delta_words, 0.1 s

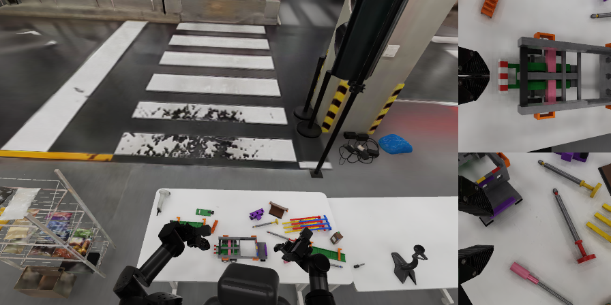R 320 1276 474, -16 95 25, 72 29 -63, 40. L -78 1325 524, 50 86 0, 0 0 -100, 0. Camera 1398, 2 72 69, 100 -3 0

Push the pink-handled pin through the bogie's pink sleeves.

R right 17 down 12 away 1 tipnear 6 cw 9 close 1 L tipaway 0
